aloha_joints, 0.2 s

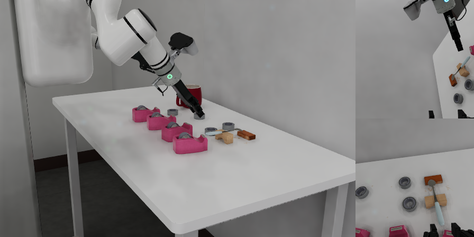R joints 20 91 40 119 5 -68 -105, 366 -154 116, 62 14 -77, 6 -99 -14, 29. L joints -14 -66 -28 -98 134 28 65, 369 108 220, 63 -73 -26, -42 -4 -90, 47. Camera -184 -1149 440, 42 86 -29, 90 -44 0
[-0.249, -1.159, -0.491, -1.708, 2.337, 0.493, 1.136, 0.75, 0.342, 1.593, 0.699, 2.069, 0.087, -1.180, -1.837, 0.47]

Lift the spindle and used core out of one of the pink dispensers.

[-0.373, -1.252, -0.349, -1.337, 2.570, 0.962, 1.067, 0.74, 0.751, 1.707, 0.818, 1.896, 0.570, -1.482, -1.903, 0.45]
